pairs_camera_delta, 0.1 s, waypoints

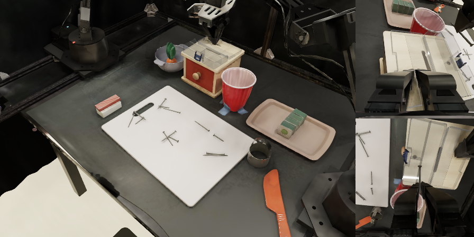R 109 -228 845, -4 68 74, 54 -60 58, 2. L 121 -258 951, 24 96 -14, -79 11 -61, 0. Camera 619, 0 -70 -71

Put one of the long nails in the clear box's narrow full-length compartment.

R: position x=+5 y=-3 z=+17 rotation rx=-0.4 ry=+2.4 rz=+2.5 grip=-2 | L: position x=-4 y=+7 z=+4 rotation rx=+0.8 ry=-0.6 rz=+1.7
